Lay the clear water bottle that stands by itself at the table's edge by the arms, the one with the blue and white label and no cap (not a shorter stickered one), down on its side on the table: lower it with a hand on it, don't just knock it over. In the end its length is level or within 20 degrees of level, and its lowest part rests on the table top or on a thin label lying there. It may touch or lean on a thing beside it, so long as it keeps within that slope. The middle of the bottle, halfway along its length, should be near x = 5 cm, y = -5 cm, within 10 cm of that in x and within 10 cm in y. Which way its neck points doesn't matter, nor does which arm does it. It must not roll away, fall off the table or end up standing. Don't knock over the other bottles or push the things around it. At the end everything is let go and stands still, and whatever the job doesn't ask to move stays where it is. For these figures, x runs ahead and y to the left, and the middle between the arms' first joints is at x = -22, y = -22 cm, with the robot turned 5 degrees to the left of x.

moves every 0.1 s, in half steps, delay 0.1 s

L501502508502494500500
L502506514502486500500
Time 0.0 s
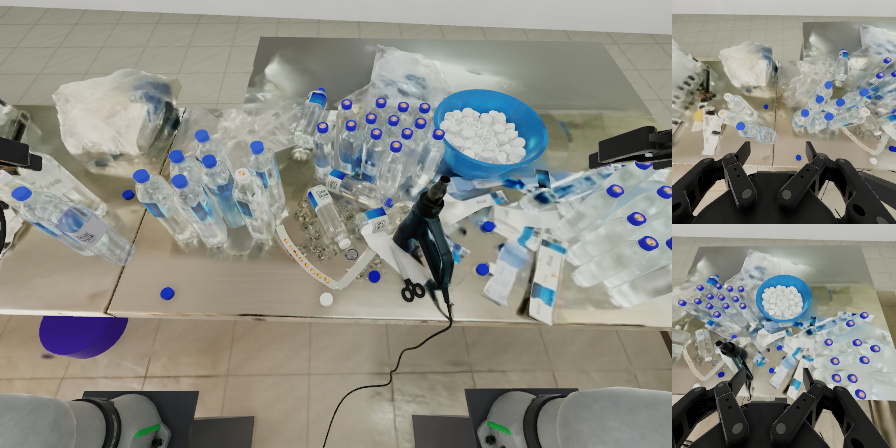C560 R603590327499589545600502498090e586542178 L383590328501589546600501498090e399544178

L502512527506474501500
L502518537508464501500
L504526539512456502500
L504532537514452502500
L505540529518450503500
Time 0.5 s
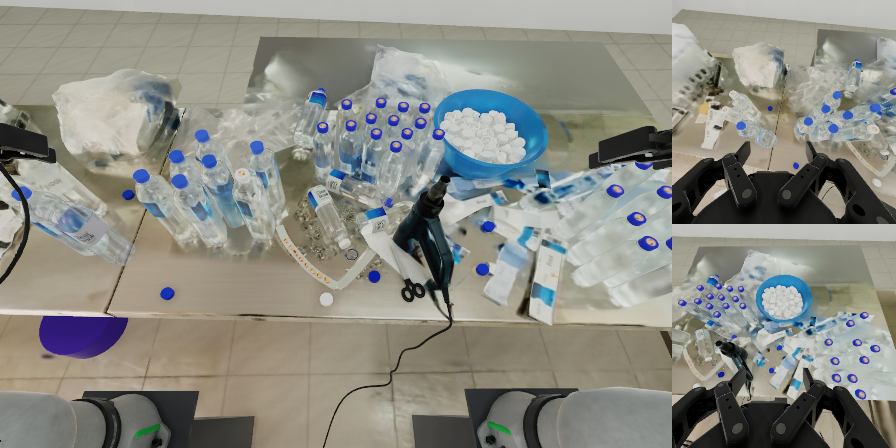C560 R603590327499589545600502498090e586542178 L384592332492587549599501515090e404542180

L504544523519450505500
L504548513521450505500
L505552507523450508500
L504556499525452510500
L503558492526454512500
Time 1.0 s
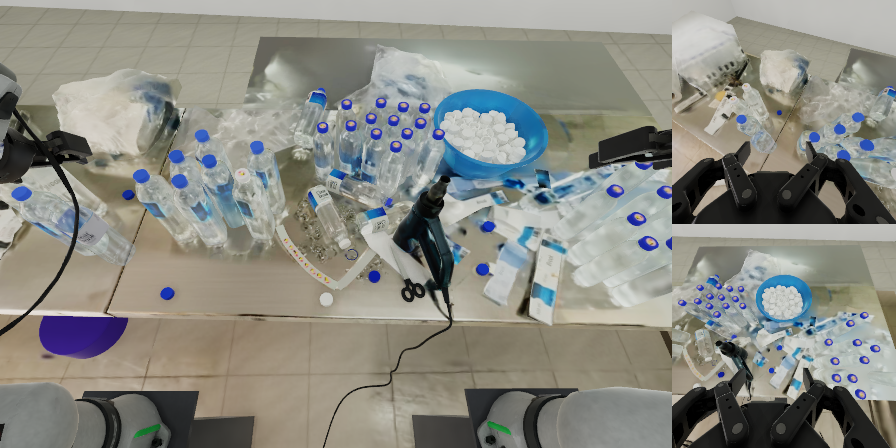C560 R603590327499589545600502498090e586542178 L386602336472581552589502545090e417541183

L498562486528454515500
L497560483524450516500
L491536482524468512500
L487540482526472516500e314424523
L487548480530472517500e288394549
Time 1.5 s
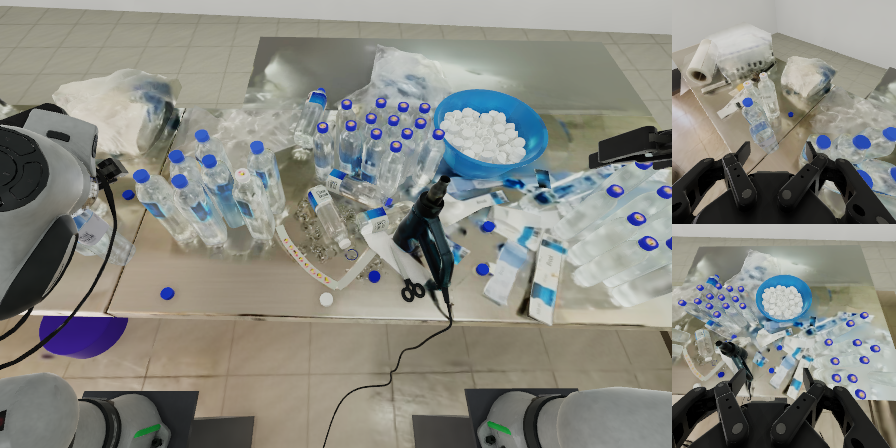C560 R603590327499589545600502498090e586542178 L388615333451572549573504568090e428543186

L492574474531468521500e308376577
L507612471531464521500e352364618
L512614478527470521500e398376632
L507620483528468525500e465382669
L500618486526470526500e510394692
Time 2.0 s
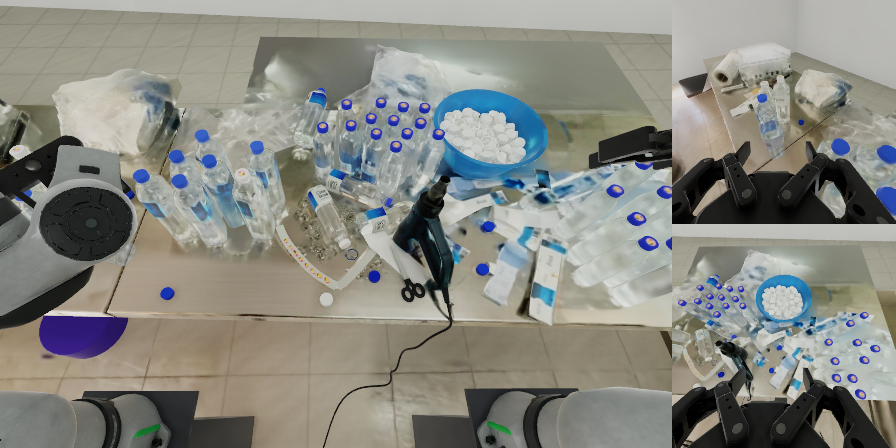C560 R603590327499589545600502498090e586542178 L385622329436560547561503579090e413534192

L502606488520474525500e531412697
L505588497515480521500e533432689
L507568507510486514500
L502550512507490507500
L500536514505492507500
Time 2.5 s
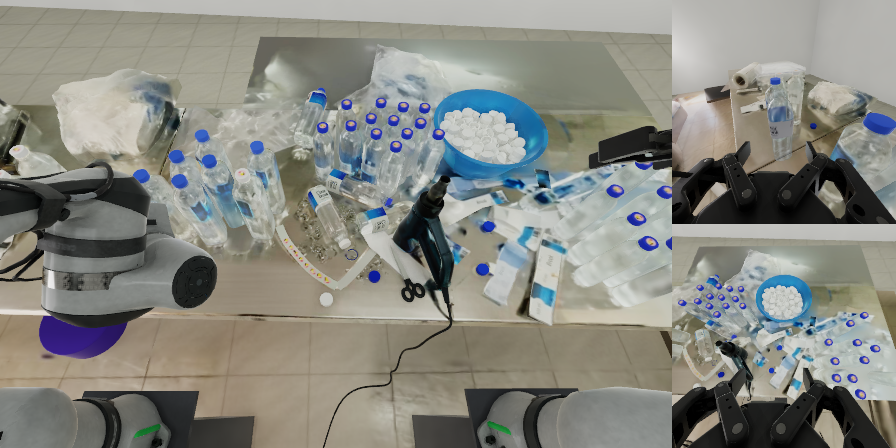C560 R603590327499589545600502498090e586542178 L384640324422545544549501587090e416521219

L498526512505494505500
L498518512507496505500
L498516510507498505500
L498514510507498507500
L499514508505498507500
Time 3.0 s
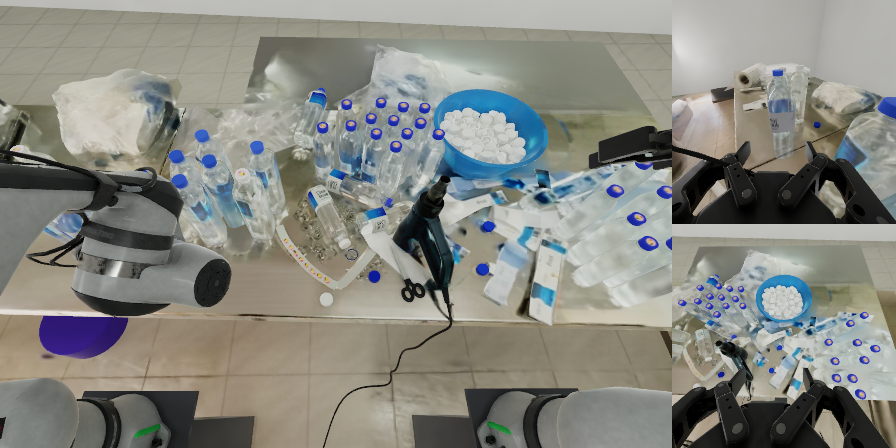C560 R603590327499589545600502498090e586542178 L384646324419542541546501589090e416518235

L501516508505500505500
L500512510
L500506510
L500498510
L500494512
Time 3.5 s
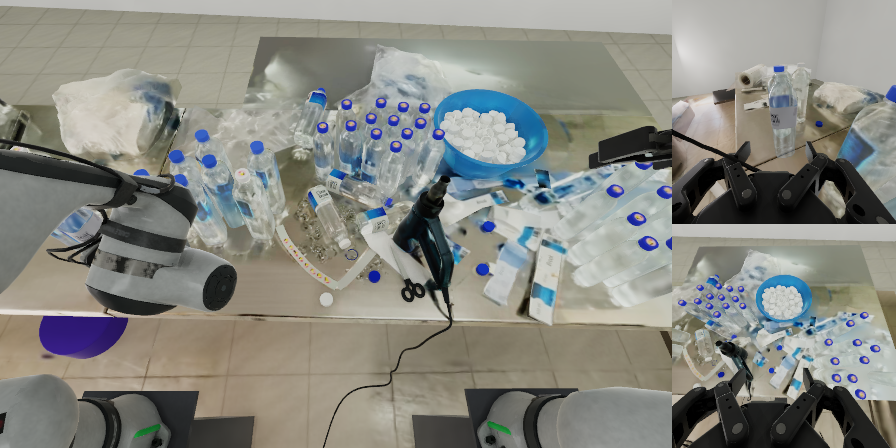C560 R603590327499589545600502498090e586542178 L384649324418540541545502589090e414517243

L500492512506502503500
L500492512506502503500
L501494508
L499498504
hold
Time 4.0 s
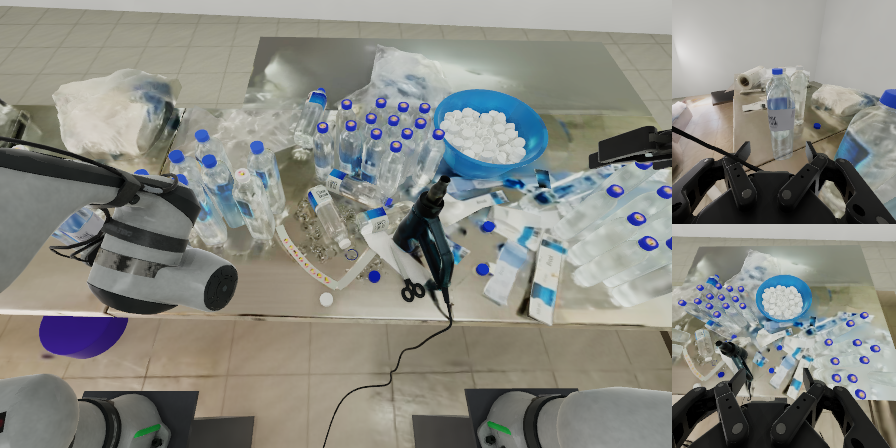C560 R603590327499589545600502498090e586542178 L384648325418539542546500589090e414517243

hold
hold
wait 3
L478508513
L458518524
L437530528498496498500
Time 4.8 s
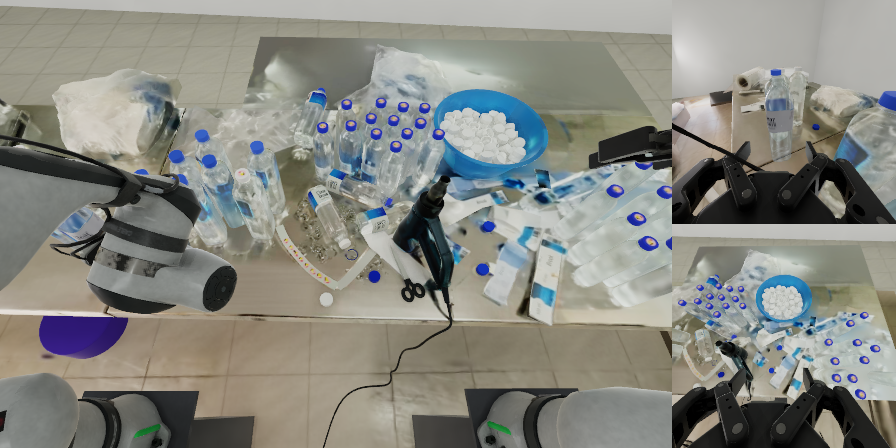C560 R603590327499589545600502498090e586542178 L383647327418537544547500588090e413517245

L429538525496492497500
L434540522497492495500
L446538520497494495500
L459532516496496497500
L470522513
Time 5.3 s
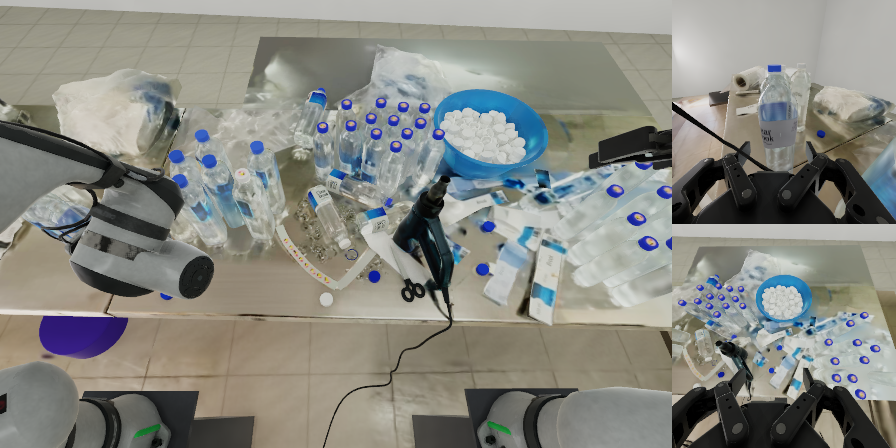C560 R603590327499589545600502498090e586542178 L371652332418538542546499589090e406518257

L476516510
L480510509
L483506505
L483506503
L481506503
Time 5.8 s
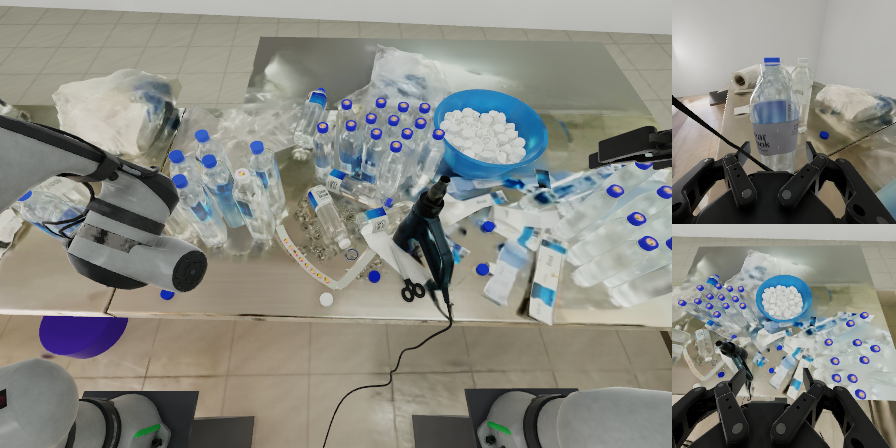C560 R603590327499589545600502498090e586542178 L367655335418538542545500589090e402519263

L479508503
L482508501
L486506500
L492504499
L494502497
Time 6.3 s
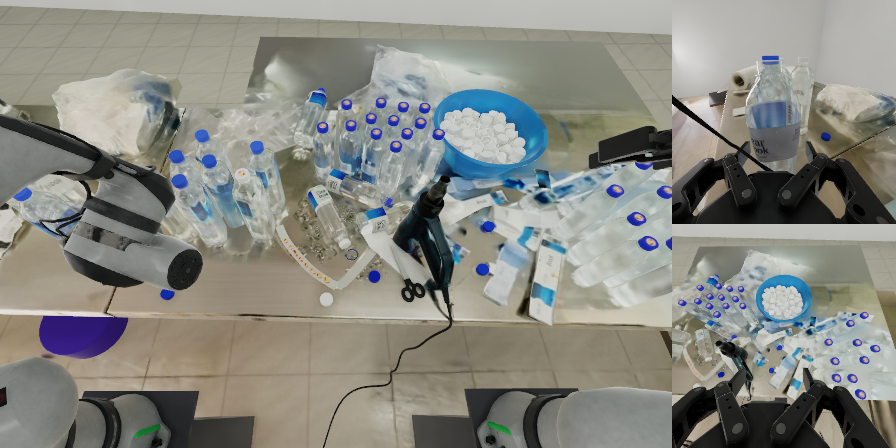C560 R603590327499589545600502498090e586542178 L365656336418538542545501589090e400520265

L494502497
L495500495
L497500495
L499502496
hold
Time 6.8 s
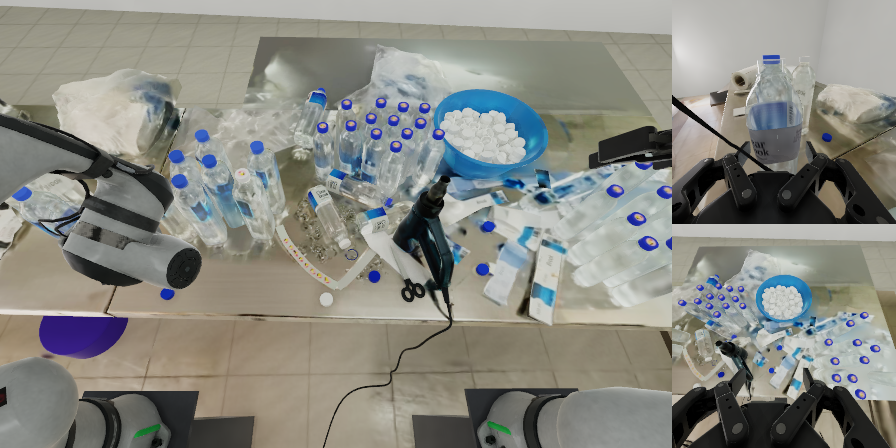C560 R603590327499589545600502498090e586542178 L364656336417538541545501589090e400520265

L502500498500500498460
L502500498500500498460
L504500499500500498460
L504500499500500498460
L504500499500500498460
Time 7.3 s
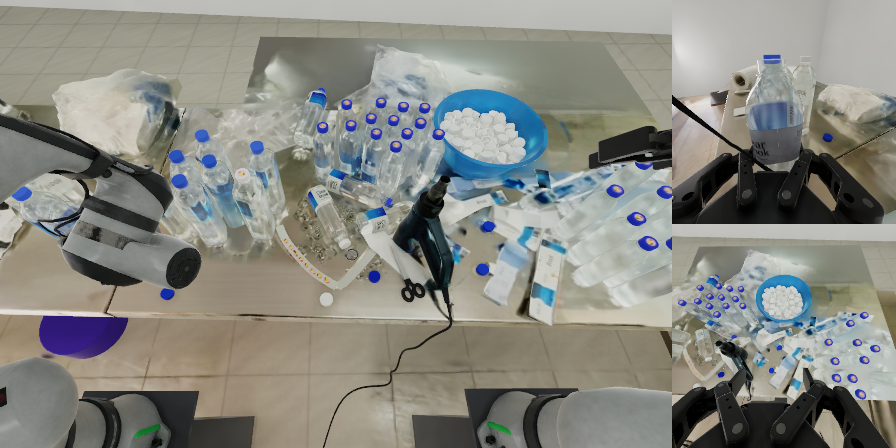C560 R603590327499589545600502498090e586542178 L363656335417538541545501589061e400520265

L504500499500500498460
L504500499500500498460
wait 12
L511488492499500496490
L521476485497500491490
L534464475493498481490
L548454467486496472490
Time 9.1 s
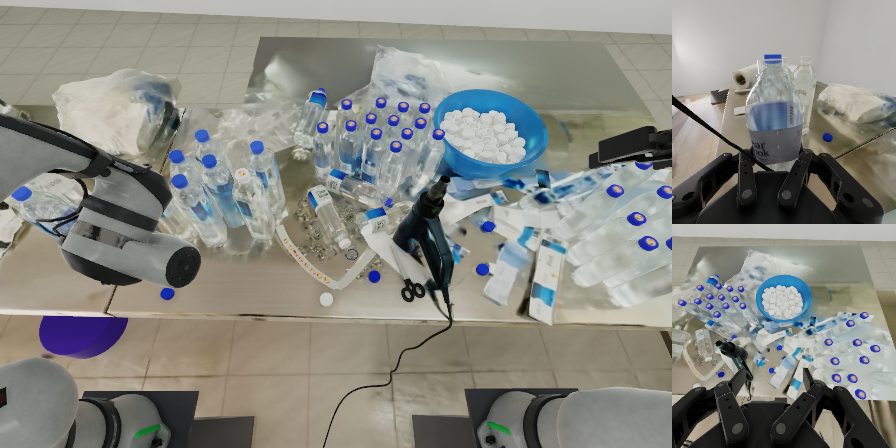C560 R603590327499589545600502498090e586542178 L364656335418541540543500590061e401519262

L563452459483496465490
L572448457484494463490
L575450459485494467490
L575452463489496470490
L559458475491500478490
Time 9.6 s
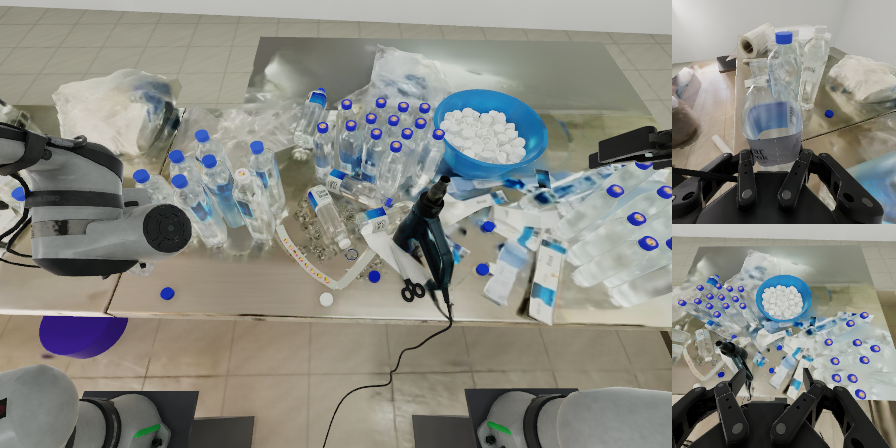C560 R603590327499589545600502498090e586542178 L378655327430566526534500594061e411517241

L562468479493500479490
L568474478492498476490
L572480479492498476490
L577480484492498474490
L581478487492498474490
